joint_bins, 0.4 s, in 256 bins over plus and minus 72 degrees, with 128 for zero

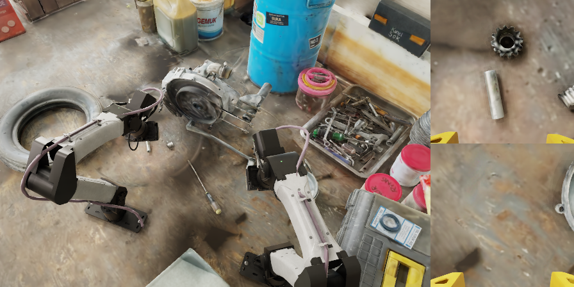R joints 34 58 56 -65 5 9, 190 -151 178, 37 16 -92, 41 -91 1, 46. L joints -5 64 42 -42 -13 -27, 259 281 111, 45 19 -87, 42 -91 1, 46. Camera -291 -192 983, 55 21 -80, 36 -93 0

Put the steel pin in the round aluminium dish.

73 123 140 116 114 100 126 128 138 117 147 126 124 115
